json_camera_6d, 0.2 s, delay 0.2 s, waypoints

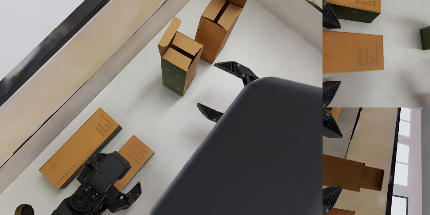R 97 -58 722, -91 -39 -16, 40 -92 -4, 90. L -93 154 809, 31 -18 93, 75 65 -12, 94. Camera 856, 0 -19 -98
{"right": {"position": [0.097, -0.058, 0.722], "rotation": [0.131, 0.100, -0.986, 0.400, -0.916, -0.040], "gripper": 0.090}, "left": {"position": [-0.093, 0.154, 0.809], "rotation": [0.585, -0.738, -0.336, 0.749, 0.650, -0.125], "gripper": 0.094}}

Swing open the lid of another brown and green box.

{"right": {"position": [0.102, -0.043, 0.692], "rotation": [0.076, 0.327, -0.942, 0.259, -0.919, -0.298], "gripper": 0.090}, "left": {"position": [-0.092, 0.154, 0.810], "rotation": [0.585, -0.738, -0.337, 0.749, 0.651, -0.124], "gripper": 0.094}}
